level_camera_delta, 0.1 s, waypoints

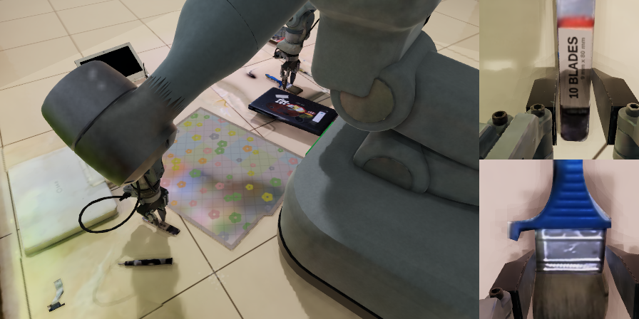R 212 758 1188, 0 100 -1, 69 1 73, 50. L -224 757 487, 1 100 0, 47 -1 88, 22. Camera 775, 0 72 70, 100 0 0

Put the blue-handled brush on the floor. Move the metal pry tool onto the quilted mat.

R501501499500500500519 L499500501500500500519
